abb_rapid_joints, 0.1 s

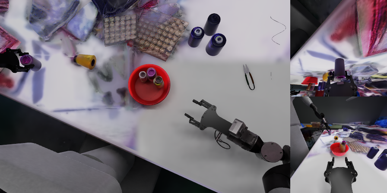R joints 36 63 -90 -64 72 -54 63, 323 -229 103, 17 97 -16, 98 -17 5, 47. L joints -73 103 119 -106 128 -7 24, 274 410 74, 42 -35 -83, 63 78 -1, 47. Camera 215 -142 856, 12 11 -99, 37 -93 -5
T_ROB_R: MoveAbsJ [36.2,62.6,-90.3,-64.5,72.0,-53.6,63.0], vmax, fine, tool0;
T_ROB_R: g_MoveTo 47.2;
T_ROB_L: MoveAbsJ [-73.1,102.7,118.8,-105.6,127.6,-6.5,23.8], vmax, fine, tool0;
T_ROB_L: g_MoveTo 46.9;

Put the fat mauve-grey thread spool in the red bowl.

T_ROB_R: MoveAbsJ [36.2,62.6,-90.2,-64.4,72.0,-53.7,63.0], vmax, fine, tool0;
T_ROB_R: g_MoveTo 47.5;
T_ROB_L: MoveAbsJ [-74.3,105.6,115.4,-110.7,127.5,-11.8,24.8], vmax, fine, tool0;
T_ROB_L: g_MoveTo 29.5;
